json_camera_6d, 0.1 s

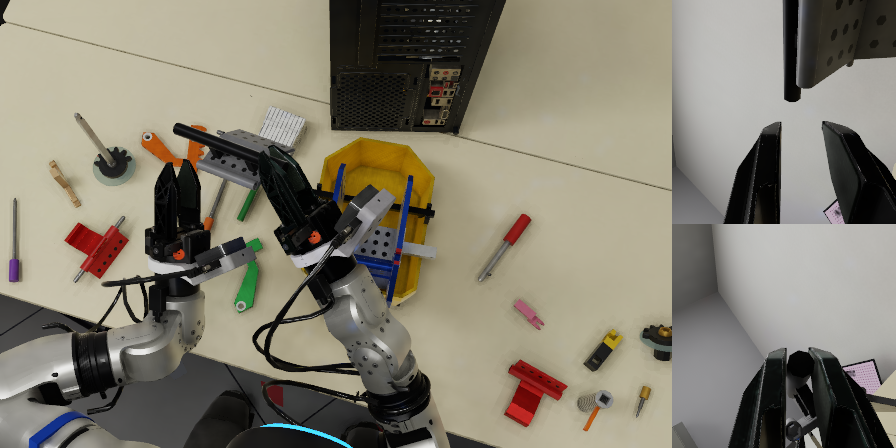R -62 -62 682, -47 -86 -19, 49 -44 75, 13. L -165 -54 742, 6 -97 -25, 44 -20 88, 24. Camera 942, 0 -32 -95
{"right": {"position": [-0.062, -0.062, 0.682], "rotation": [0.732, -0.262, -0.629, 0.490, -0.439, 0.753], "gripper": 0.013}, "left": {"position": [-0.165, -0.054, 0.742], "rotation": [0.898, 0.159, -0.410, 0.436, -0.199, 0.877], "gripper": 0.024}}

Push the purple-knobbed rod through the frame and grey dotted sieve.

{"right": {"position": [-0.062, -0.062, 0.682], "rotation": [0.731, -0.263, -0.629, 0.490, -0.439, 0.753], "gripper": 0.000}, "left": {"position": [-0.163, -0.053, 0.740], "rotation": [0.896, 0.166, -0.412, 0.441, -0.206, 0.874], "gripper": 0.023}}
